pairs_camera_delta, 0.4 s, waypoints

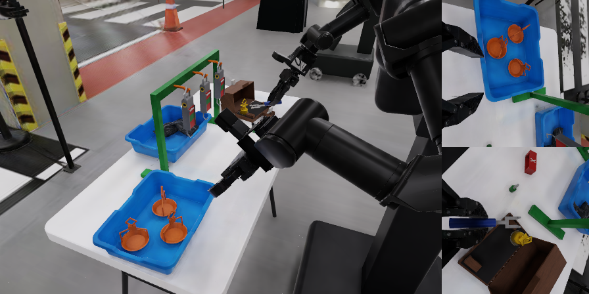R 234 -210 1429, -53 76 38, -19 -55 81, 18. L -6 103 840, -53 50 69, 47 -51 72, 66. Camera 721, 0 -83 -57

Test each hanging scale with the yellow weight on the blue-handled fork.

R: position x=-13 y=-16 z=+24 rotation rx=+0.2 ry=-14.6 rz=-9.6 grip=-18 | L: position x=+0 y=+0 z=+0 rotation rx=+0.1 ry=-0.2 rz=+0.3 grip=-1
